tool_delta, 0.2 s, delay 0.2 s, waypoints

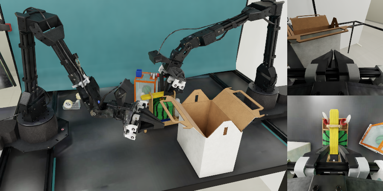R 82 484 872, -37 92 -12, -30 0 95, 21. L 54 462 631, 97 12 -23, -23 0 -97, 0. Camera 627, 0 49 87, 100 0 0

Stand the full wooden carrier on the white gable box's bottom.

R514504446507504484479 L501500500500500500500
